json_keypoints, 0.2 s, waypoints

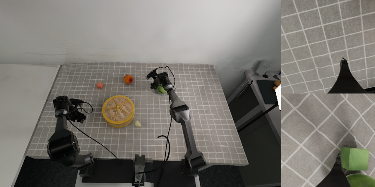R 581 -130 63, 43 5 -90, 64 -72 27, 55. L 237 377 133, 2 -4 -100, -22 -98 4, 45. Camera -163 18 1023, 56 -2 -83, 0 -100 3
{"right": {"points": [529.6, -136.3, 170.8, 557.5, -103.4, 52.8, 605.3, -157.5, 72.7]}, "left": {"points": [234.9, 382.2, 253.3, 230.0, 345.7, 134.6, 244.2, 408.9, 132.3]}}

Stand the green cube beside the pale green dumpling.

{"right": {"points": [536.6, -138.1, 156.3, 563.8, -105.2, 37.9, 612.3, -160.0, 58.1]}, "left": {"points": [235.0, 382.4, 253.3, 230.0, 345.6, 134.7, 244.3, 409.1, 132.3]}}
